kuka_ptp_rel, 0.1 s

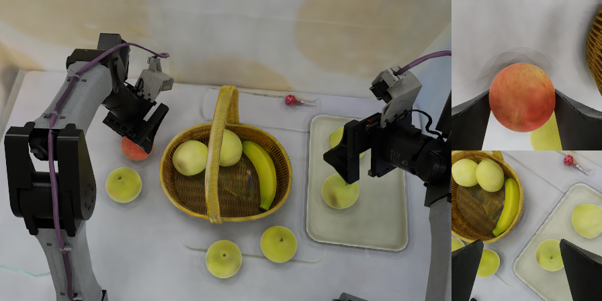R joints -18 68 70 -55 -43 -28, 284 -216 244, 63 51 -58, 50 -85 -20, 86. L joints -3 124 98 -62 17 34, 389 182 39, 1 -29 -96, -60 -77 23, 66. Camera 3 4 864, 40 -2 -92, -1 -100 2

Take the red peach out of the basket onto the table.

R: GRIP(87.0)
L: PTP_REL {A1 0.04, A2 -0.10, A3 -0.14, A4 0.07, A5 0.00, A6 0.04}
L: GRIP(55.3)
